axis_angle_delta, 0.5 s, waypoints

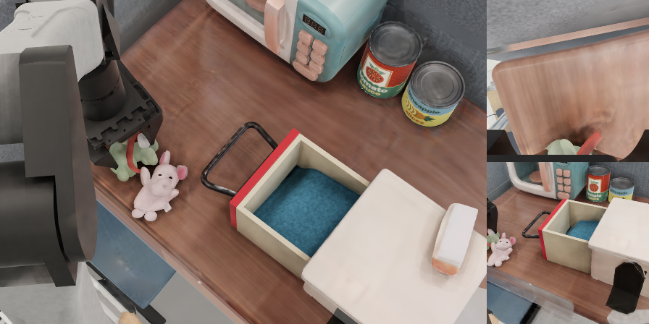R 218 200 12, 1 7 -100, 98 -18 0, 43. Camera 70 -109 770, 28 25 -93, 66 -75 0

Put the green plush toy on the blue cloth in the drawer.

position: 1.5 -4.0 8.5; rotation: -0.89 0.22 0.39 7.0; gripper: 0.0
